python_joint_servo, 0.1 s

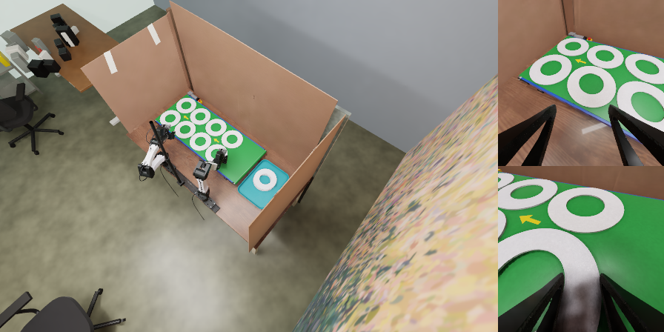R joints 19 99 37 22 -5 -3, 392 -98 73, 73 33 -61, 40 -91 -1, 49. L joints 28 28 30 -36 1 0, 208 355 213, 75 37 -54, 44 -90 0, 72. Camera -278 -984 2001, 34 30 -89, 66 -75 0
right.servo_j([0.339, 1.721, 0.641, 0.388, -0.095, -0.045])
right.gripper.move(0.049)
left.servo_j([0.488, 0.481, 0.532, -0.623, 0.011, 0.006])
left.gripper.move(0.072)

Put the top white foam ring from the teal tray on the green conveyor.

right.servo_j([0.340, 1.649, 0.676, 0.281, -0.095, -0.045])
right.gripper.move(0.080)
